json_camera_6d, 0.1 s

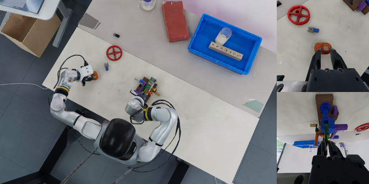R 29 10 1335, 32 -38 87, -84 -53 8, 7. L -248 -86 1446, 60 -3 80, 32 92 -21, 21. Camera 1468, 0 -17 -98
{"right": {"position": [0.029, 0.010, 1.335], "rotation": [-0.431, 0.755, 0.494, -0.843, -0.533, 0.080], "gripper": 0.007}, "left": {"position": [-0.248, -0.086, 1.446], "rotation": [0.727, -0.386, -0.568, 0.324, 0.922, -0.211], "gripper": 0.021}}

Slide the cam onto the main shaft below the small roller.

{"right": {"position": [0.028, 0.010, 1.335], "rotation": [-0.431, 0.755, 0.494, -0.842, -0.533, 0.080], "gripper": 0.000}, "left": {"position": [-0.212, -0.110, 1.420], "rotation": [0.616, -0.522, -0.590, 0.362, 0.853, -0.377], "gripper": 0.000}}
